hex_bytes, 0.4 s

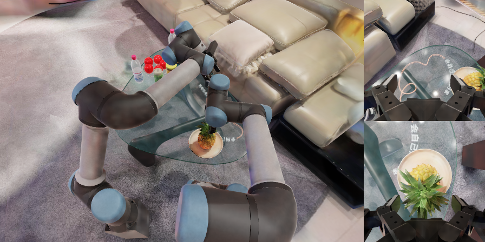R 133 800 533, -1 100 0, 0 0 -100, 85. L 169 690 757, 59 78 -21, -35 1 -94, 85. Camera 1012, -1 82 57, 100 1 0

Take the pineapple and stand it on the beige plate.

7FB7FC709800800800000800800800800800800003
